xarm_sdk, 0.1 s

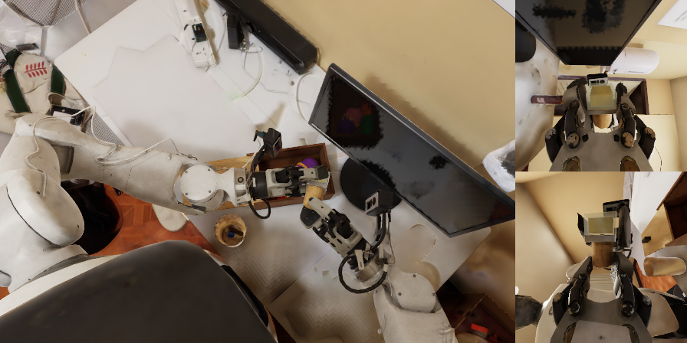R 378 57 249, -10 99 4, -14 2 -99, 35. L 433 86 244, 85 -53 7, 1 15 99, 47. Camera 200 -2 1041, 17 22 -96, 79 -61 0
right.set_servo_cartesian([378.3, 56.6, 249.1, -87.9, 8.1, 6.3])
right.set_gripper_position(248)
left.set_servo_cartesian([432.8, 85.8, 243.8, 85.8, 7.3, 57.4])
left.set_gripper_position(331)

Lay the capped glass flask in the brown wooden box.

right.set_servo_cartesian([378.3, 56.5, 249.2, -87.9, 8.1, 6.3])
right.set_gripper_position(0)
left.set_servo_cartesian([432.8, 85.7, 243.9, 85.7, 7.3, 57.3])
left.set_gripper_position(450)
